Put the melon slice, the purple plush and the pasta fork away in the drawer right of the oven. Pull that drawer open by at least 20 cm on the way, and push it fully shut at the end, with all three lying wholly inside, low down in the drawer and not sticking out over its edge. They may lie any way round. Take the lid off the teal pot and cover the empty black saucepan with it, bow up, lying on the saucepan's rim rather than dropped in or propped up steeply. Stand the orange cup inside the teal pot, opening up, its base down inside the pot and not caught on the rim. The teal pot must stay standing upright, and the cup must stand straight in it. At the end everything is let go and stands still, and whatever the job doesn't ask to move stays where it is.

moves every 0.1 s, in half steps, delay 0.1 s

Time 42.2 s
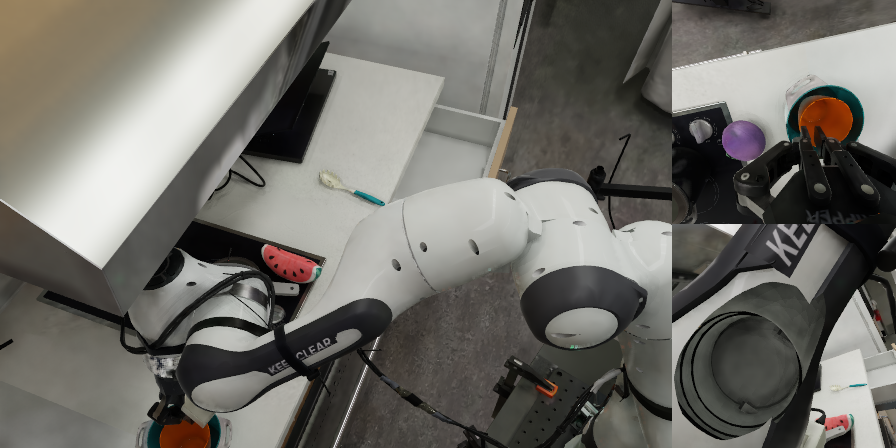C549 R445741356497600493446493416014e562641358

R504462556498472488540
R503480586499454482540
R495494615497442477540
R483506632496436474540
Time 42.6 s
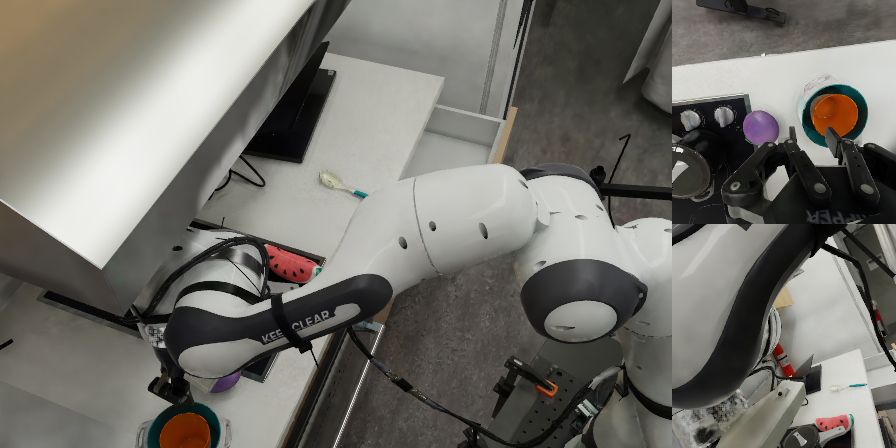C549 R448733365505600495456498410047e562642360

R475520615495440476537
R470530596495446481528
R469546557495454485519
R472556529497460488510
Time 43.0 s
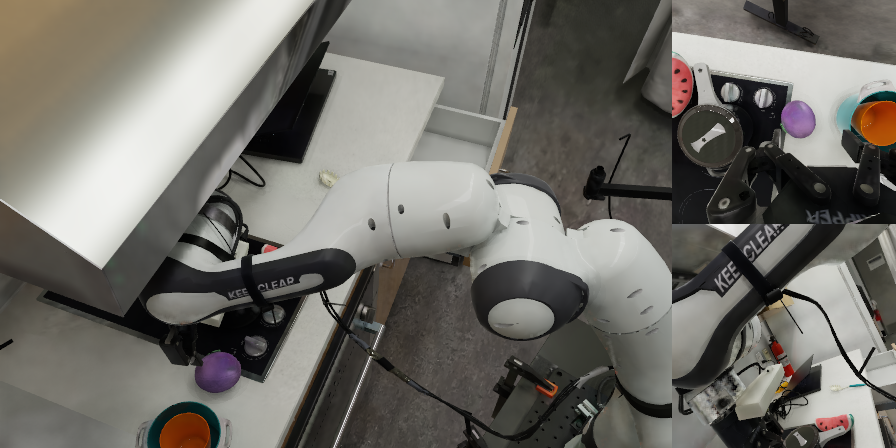C549 R449734384520598498480501402082e553653367

R477556508497470492500
R482554497497478497500
R485534494496484498500
R488516493497488501500
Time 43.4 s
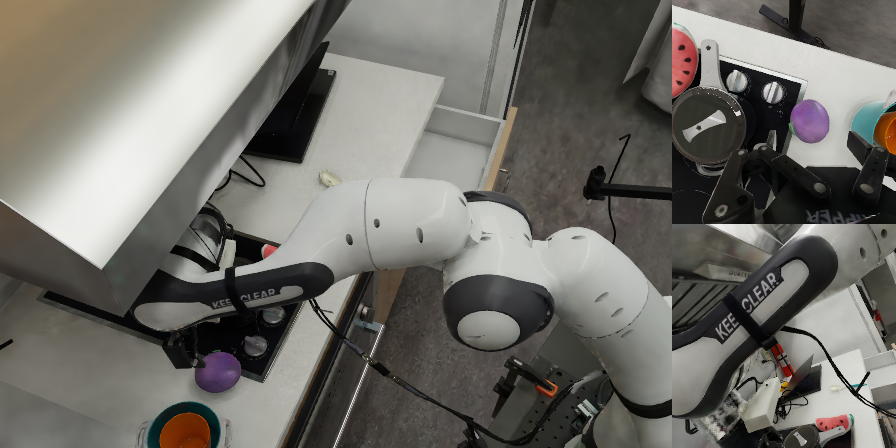C549 R448742387525597499491501400088e548661368

R486502492498488504500
R488498493498490504500
R488498493498490504500
R488500493498490504500
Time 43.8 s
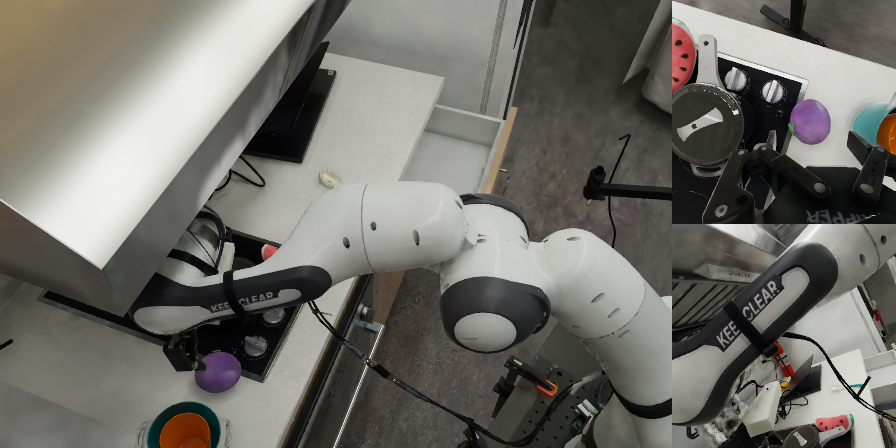C549 R448743387526597499493501400088e547663368

R490502493498492504500
R491502496
R494504499
R495504502
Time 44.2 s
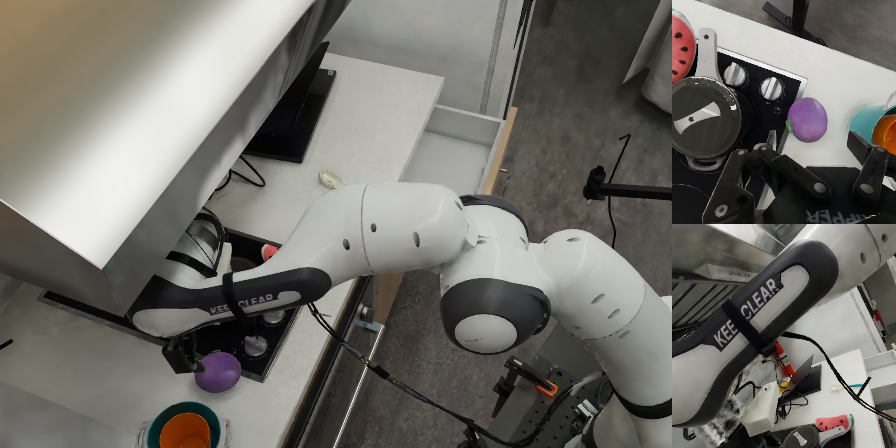C549 R447743386525597499497500400088e547663368

R497504501
R499504502
hold
hold
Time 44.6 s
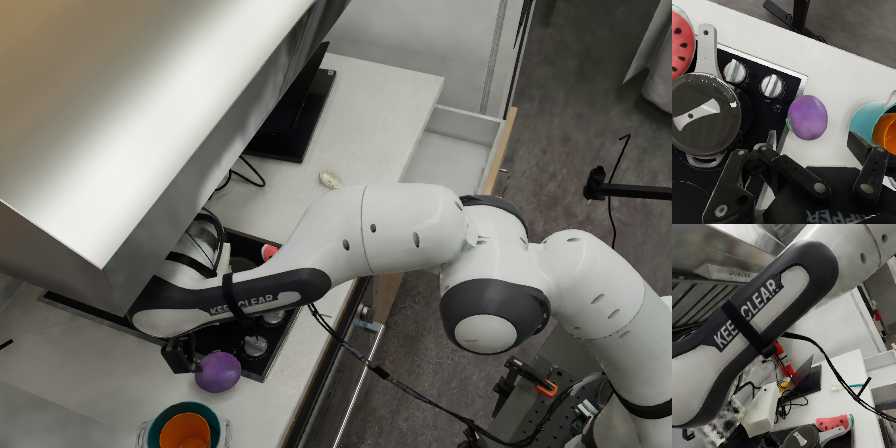C549 R446743386524597500497500400088e547663368

hold
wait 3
R507524494
R511550489
R518576488
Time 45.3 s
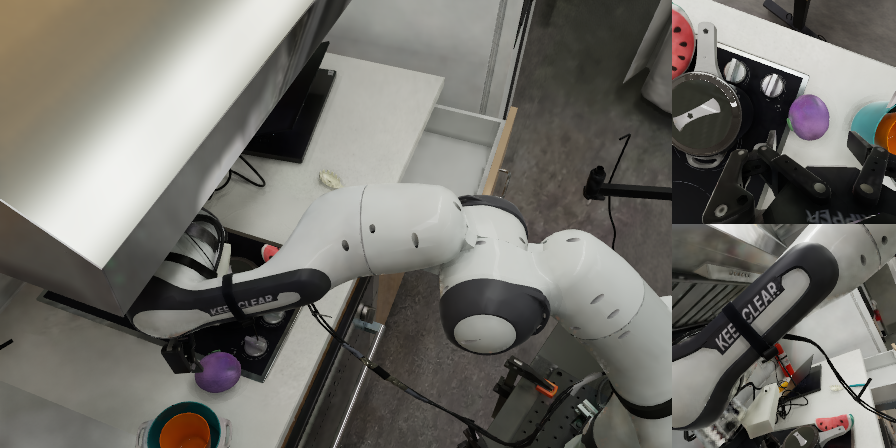C549 R446745386524597500497501400088e547663368

R526590489
R527578494
R526564496
R520544498
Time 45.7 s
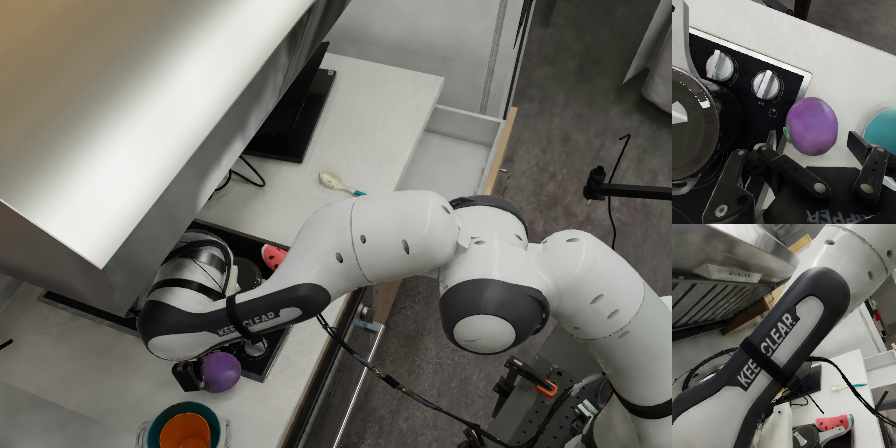C549 R448758385524597500498500400088e547663368

R519530497
R514514497
R512504498
R510496498500504500460
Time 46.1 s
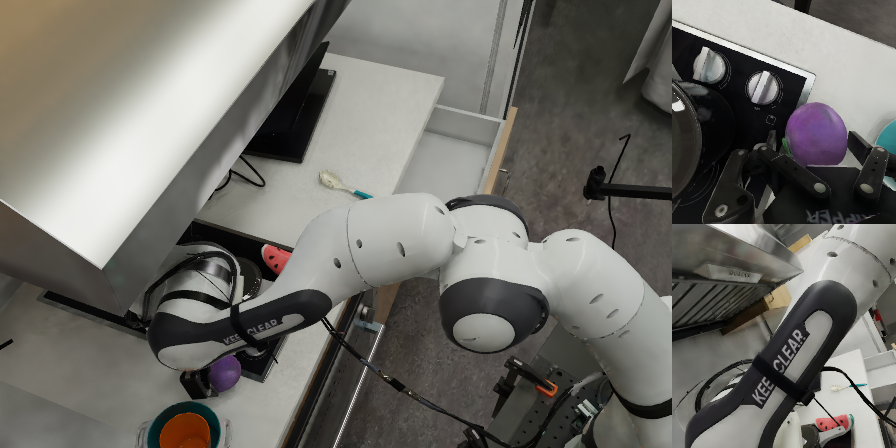C549 R450763385524597500499500400088e547663368

R507494499500504500460
R507492499500504500460
R508492497501504498460
R506494496500504500460
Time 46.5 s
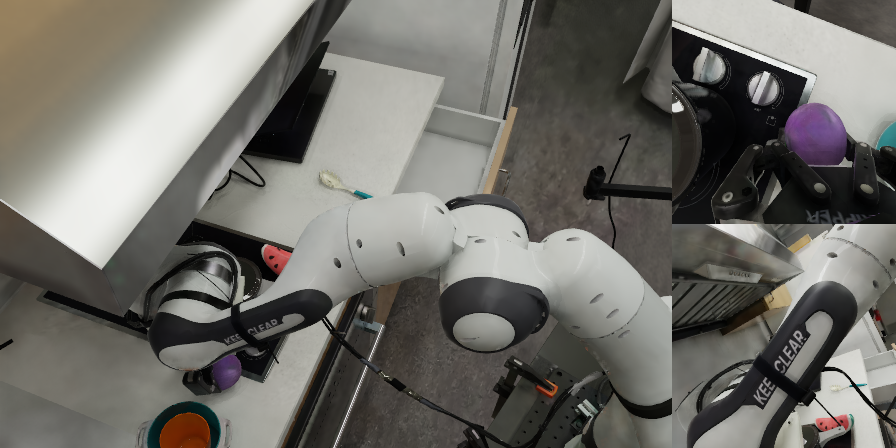C549 R450763386524597500498500400062e547663369

R506496496500504500460
R504498495500502500460
R503498499500500500460
R500500500500500500460
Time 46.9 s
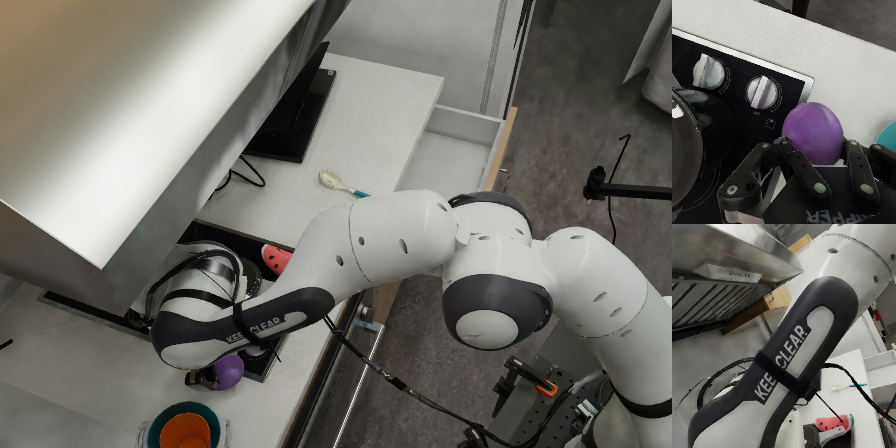C549 R451763385524597499496500400052e548661369

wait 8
R497470501
R497440501503498499490
R501396503504496500490
R508362506508492497490
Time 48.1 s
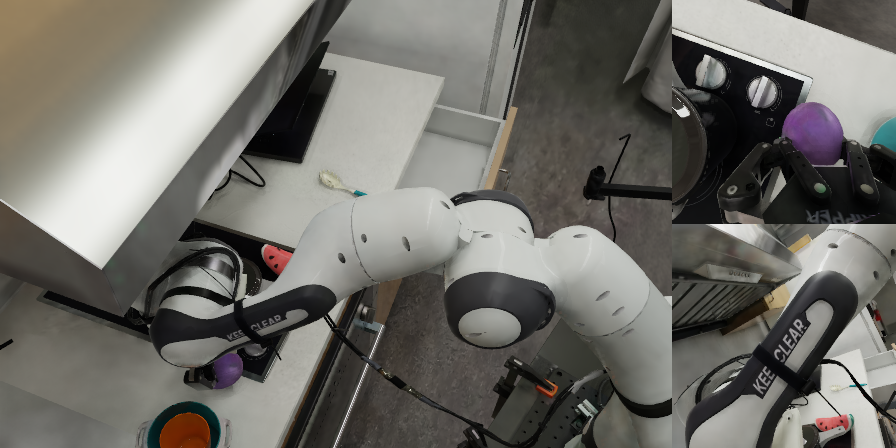C549 R451760385523597500497501400052e549660369

R538360529508490497490
R565374552510488496490
R604410583510486496490
R639440607509484493490
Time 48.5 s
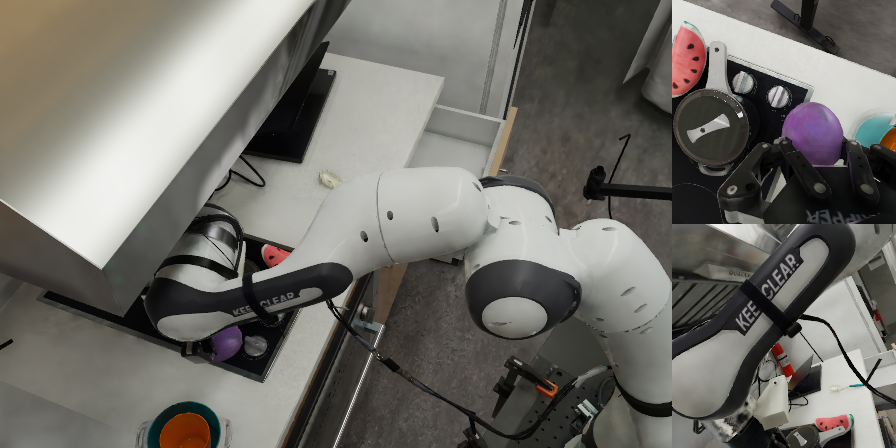C549 R453740389522597505499506400052e555652368

R662462619509484493490
R671472625509484495490
R672476621510482498490
R672474617510482498490
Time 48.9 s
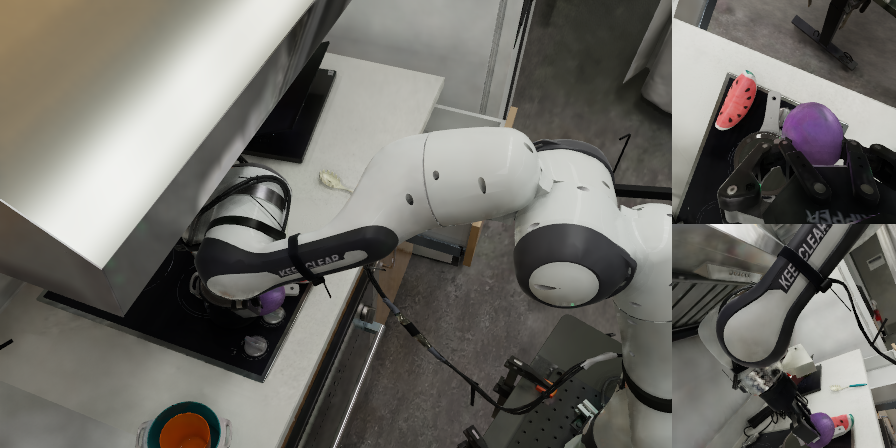C549 R473734408525596512504511401052e568639369

R672474612509482499490
R668472611509482499490
R663476613509482499490
R659478616509482499490
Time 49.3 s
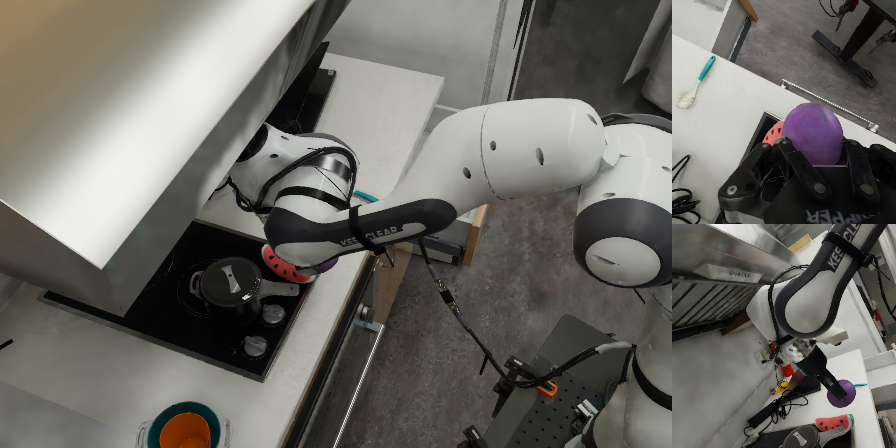C549 R496730428525595519510517402052e583630369

R647494624509482499490
R638508630509482499490
R620528638509482499490
R606544645509482499490
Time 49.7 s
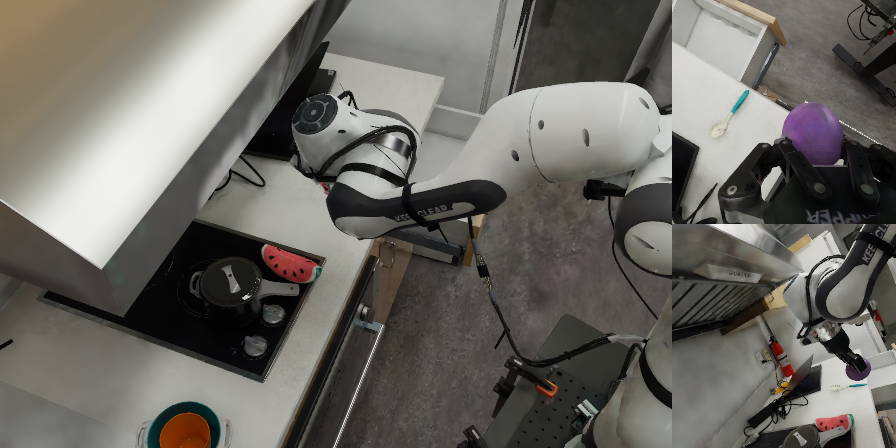C549 R517730448524593527516523404052e594625368

R593556650509482499490
R585564653509484499490
R578570659507484499490
R574572664508484497490
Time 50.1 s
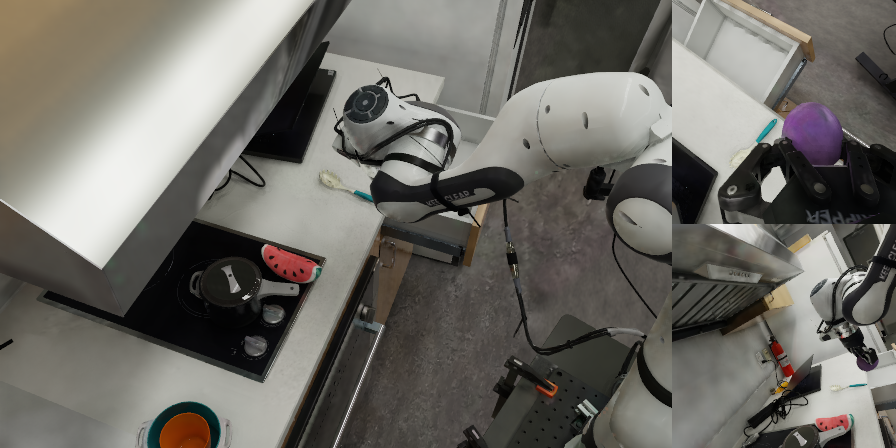C549 R533737470521592533522529407052e596626373

R574572668508484497490
R571570676510484496490
R570568682510484496490
R569568686511484494490
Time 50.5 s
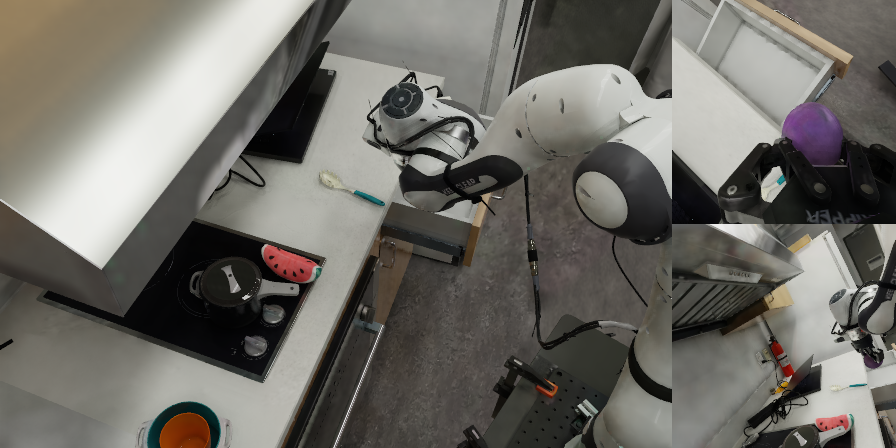C549 R546748492519590539527533410052e593631383

R570568688511484494490
R569570690513484495490
R570570693513484495490
R571572695513484495490
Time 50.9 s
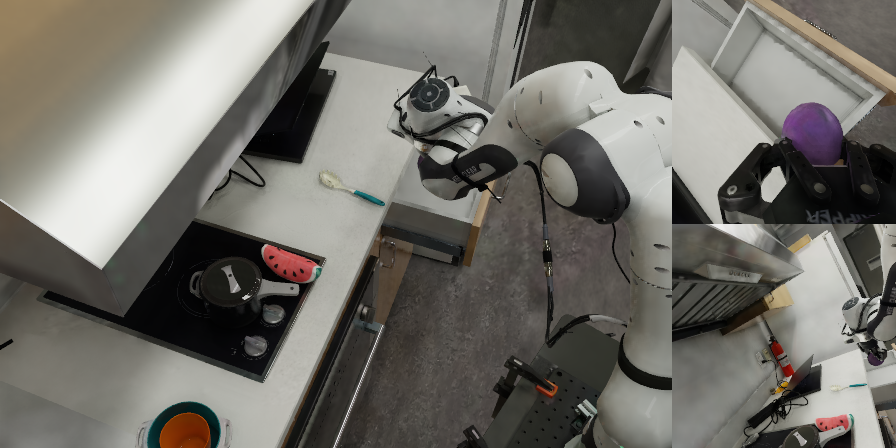C549 R558757515517588544532537413052e591640397

R572572698514484493490
R570574697513484495490e506642618
R566576698512484497490
R564578697514484497490
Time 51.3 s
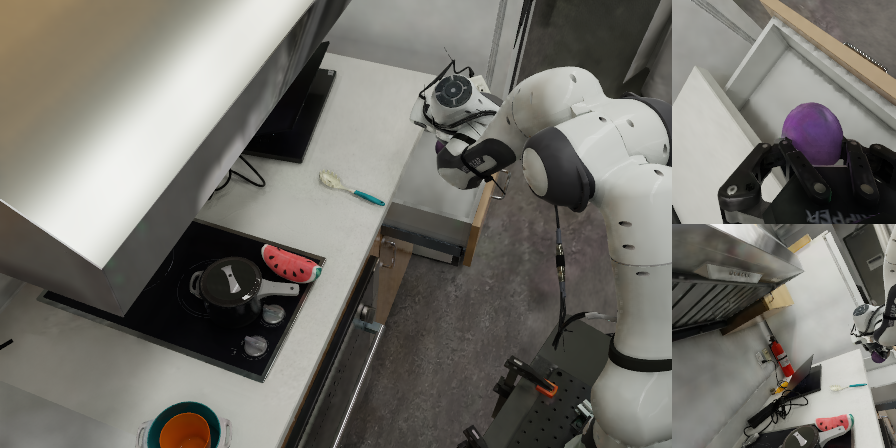C549 R572767540516585550538542417052e592655412

R558586690514484497490
R556594685516484498490
R537610648512488498490
R521620615509490499490
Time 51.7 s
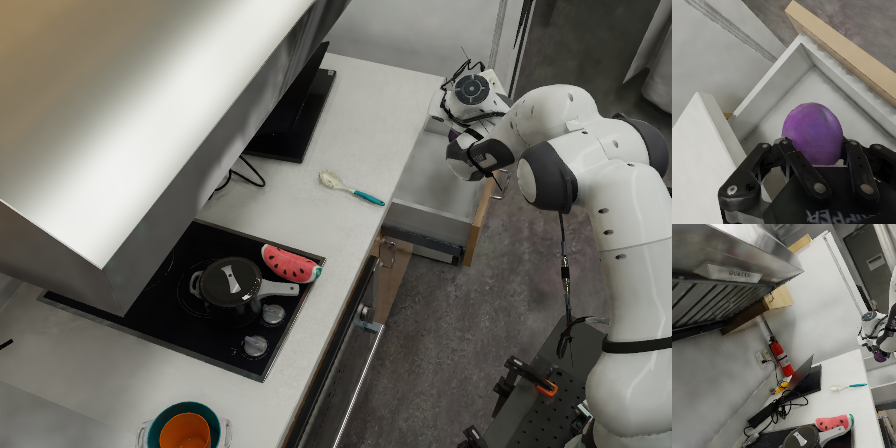C549 R583778562514583555543545422052e598675425

R502614577506492501490
R491602553504494500490
R486576538504496500490
R489556530
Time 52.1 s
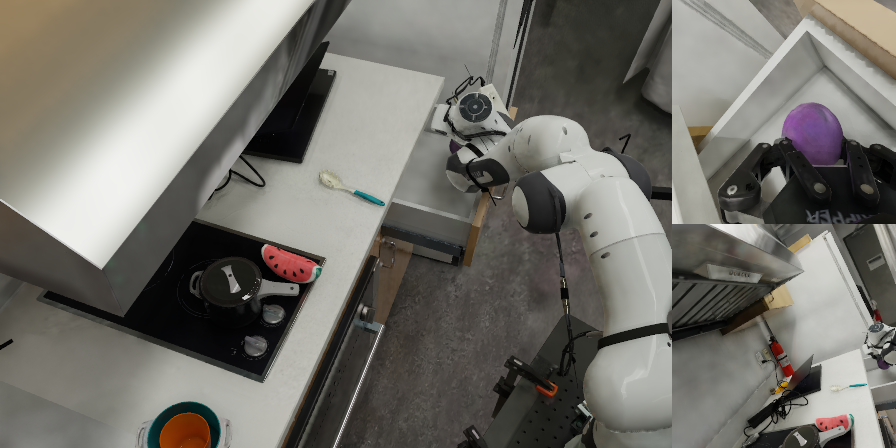C549 R586795570512582557544547423052e601696431

R492532525
R495514522
R498504519501498498537
R500500515499498497537
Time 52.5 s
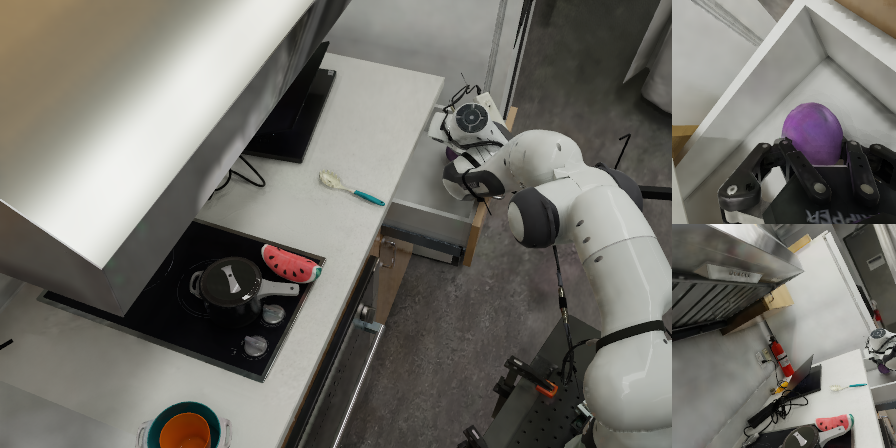C549 R585800572511581558544548424052e601705431

R499502513499498497537
R498504510499496497530
R496504509501496498521
R496498509501498498511
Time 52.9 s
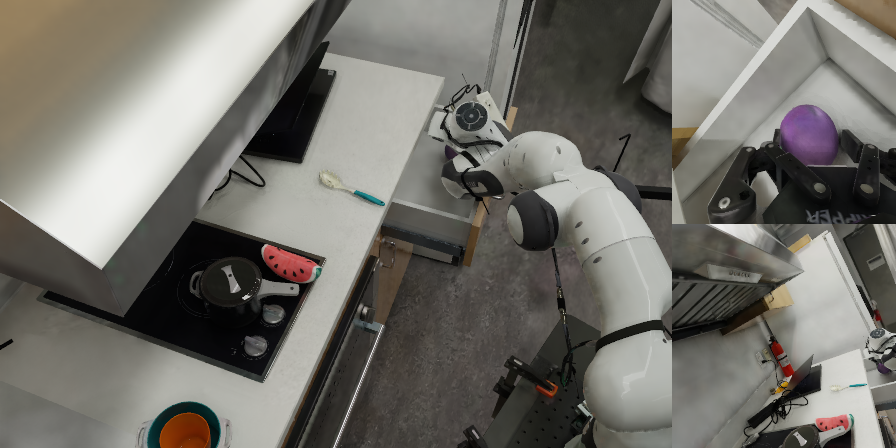C549 R585801573511581557544548424081e602707431

R496494509
R497492507
R498492504
R498496499
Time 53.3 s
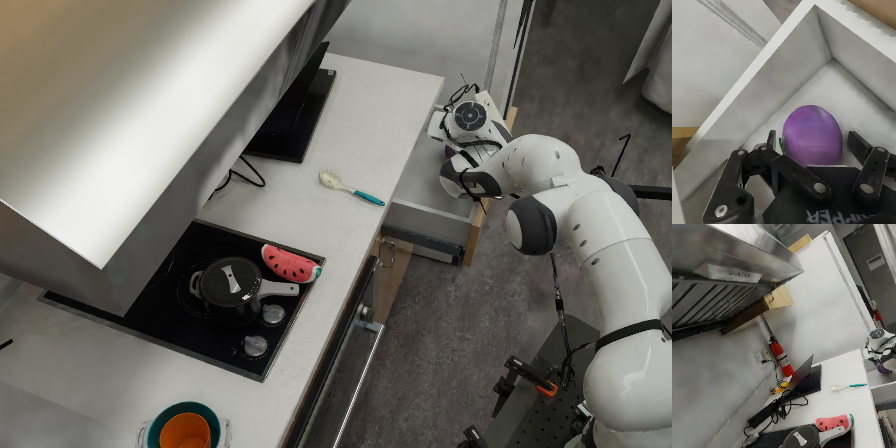C549 R585801574512581558545548425089e602709431

hold
hold
hold
hold
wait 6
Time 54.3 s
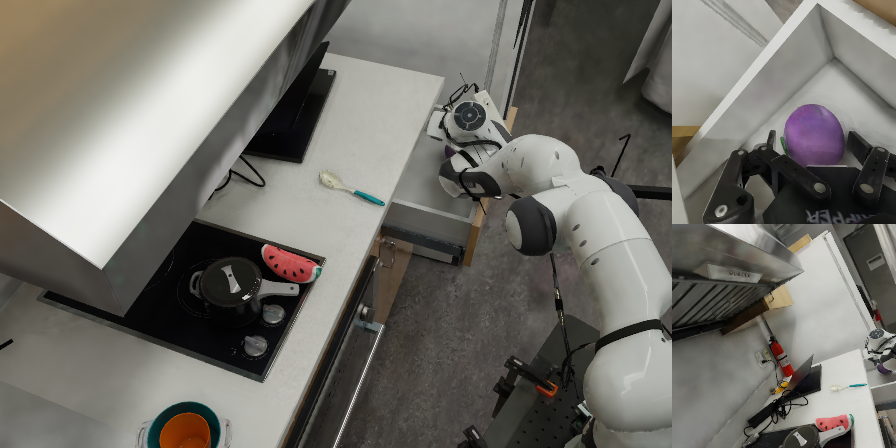C549 R584801574511581558545548425089e601709431

hold
R502496501
R502496501
R502496501
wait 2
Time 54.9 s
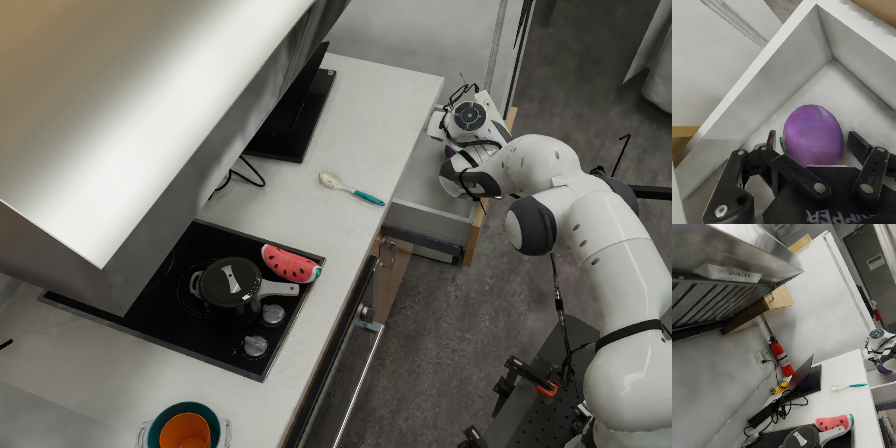C549 R585801574512581558545547425089e601709431

hold
hold
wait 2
R498472495
R497444492
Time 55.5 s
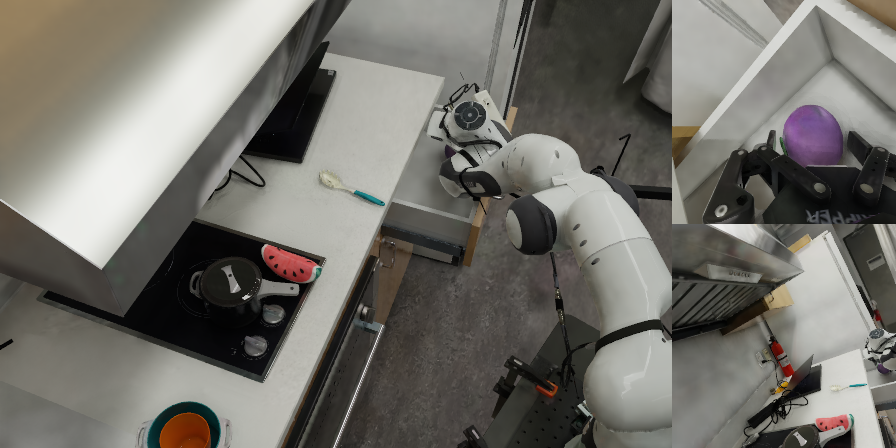C549 R585801574512581558545547424089e601708431

R495394485499502502500
R496358479498506506500
R490346463492512508500
R481352446488516512500
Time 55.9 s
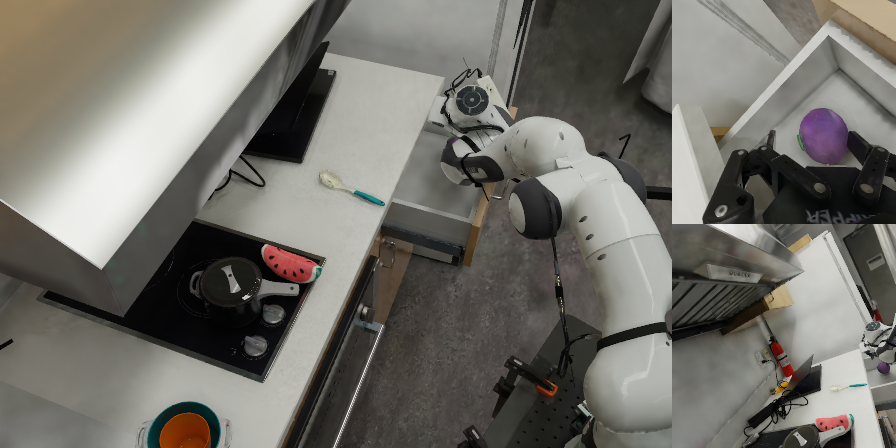C549 R584786575512580559543549424089e600696430

R452382408482520516500
R424406377481522518500
R402424352479524519500
R392430339479526519500
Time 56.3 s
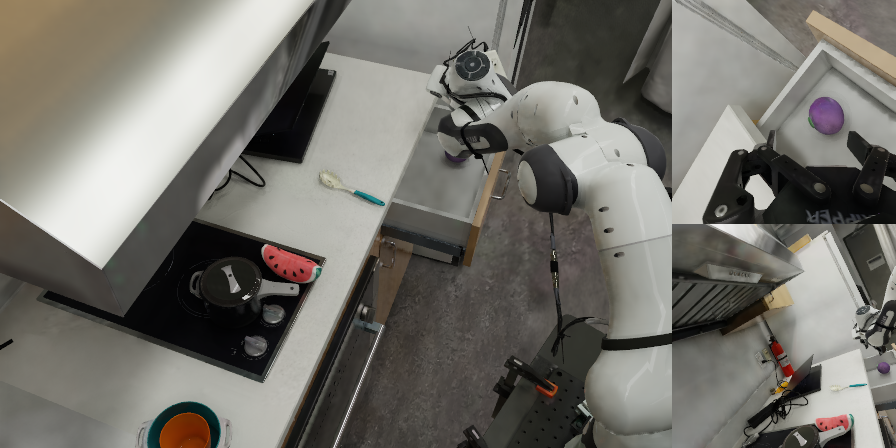C549 R578767566511584554532548418089e598674425

R394428335479526519500
R400422336481526520500
R405422340481526518500
R406422343481526518500
